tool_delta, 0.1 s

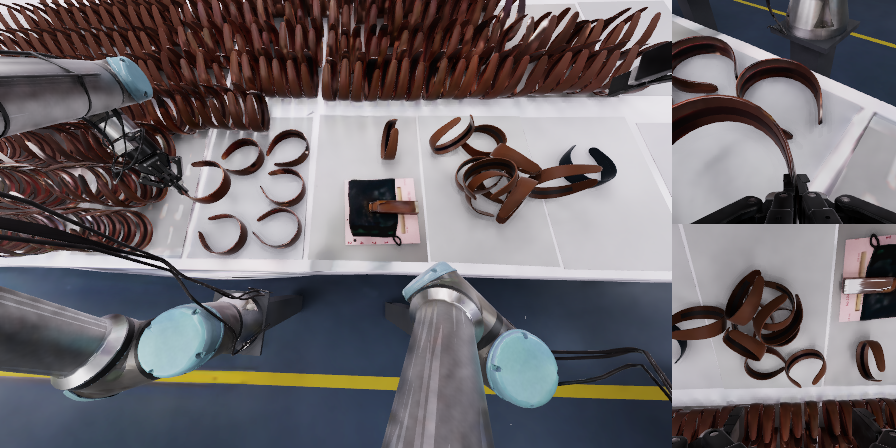R 391 213 241, 4 88 47, -100 0 8, 87. L -492 564 291, 41 75 -51, -80 3 -60, 5. Camera 644, -3 95 30, 100 3 0

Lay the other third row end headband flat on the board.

R500500500500500500501 L492496525500501501495
